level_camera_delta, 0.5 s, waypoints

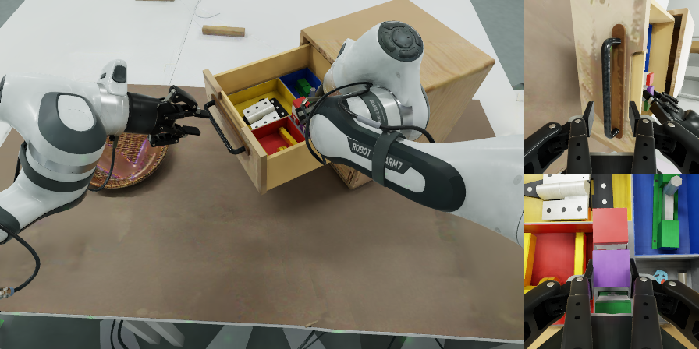R 114 591 577, -23 87 43, 89 1 45, 33. L -135 552 521, 72 58 38, 52 -82 26, 44. Camera 862, 0 82 57, 100 0 0

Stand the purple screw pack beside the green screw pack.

R502507497501498502488 L500500500500500500501
